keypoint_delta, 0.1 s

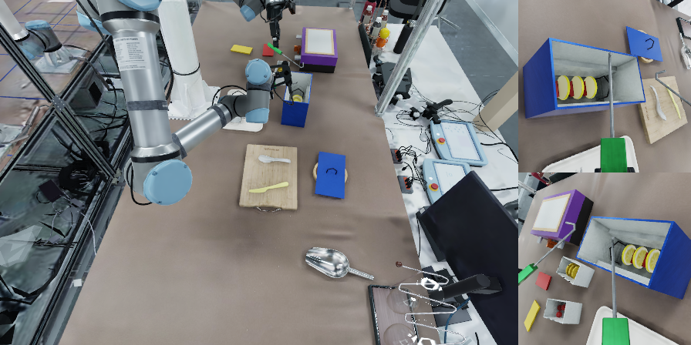R 45 711 931, 15 70 70, 22 67 -71, 26. L 86 710 1238, 7 73 -68, -27 -64 -72, 26. Camera 994, 1 82 57, 100 -1 0

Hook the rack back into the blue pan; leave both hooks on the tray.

R490512490496519482492482520 L491508506501518521494483482
